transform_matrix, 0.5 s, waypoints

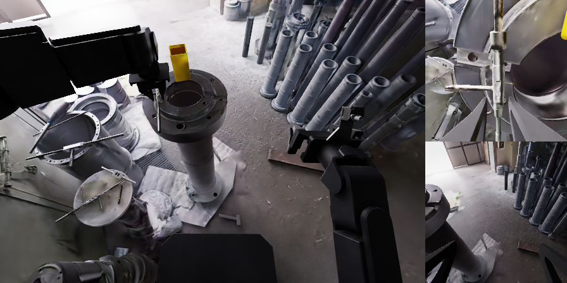R 481 -220 400, 93 2 -37, 0 -100 -4, 99. L 622 193 357, -1 0 -100, 17 -99 0, 26. Base. Camera 217 23 784, 50 0 -86, 1 -100 0
right matrix: 0.373 0.002 0.928 0.481 -0.039 -0.999 0.018 -0.220 0.927 -0.042 -0.372 0.400; gripper: 0.099
left matrix: 0.986 0.167 -0.014 0.622 0.167 -0.986 -0.002 0.193 -0.014 0.000 -1.000 0.357; gripper: 0.026
base: 0.000 0.000 0.000

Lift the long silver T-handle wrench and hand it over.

left matrix: 0.995 0.101 -0.013 0.612 0.101 -0.995 -0.011 0.193 -0.014 0.010 -1.000 0.391; gripper: 0.028
base: 0.000 0.000 -0.001
